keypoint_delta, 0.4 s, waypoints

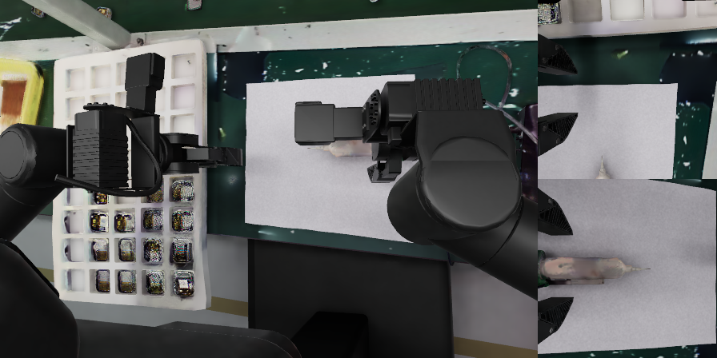R -49 663 109, -26 97 1, 1 0 100, 71. L -286 630 88, 19 98 7, 98 -19 -1, 47. Camera 717, -32 95 8, 95 32 0

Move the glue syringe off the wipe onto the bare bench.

R495520498499500506499500497 L499500500496502500505500500
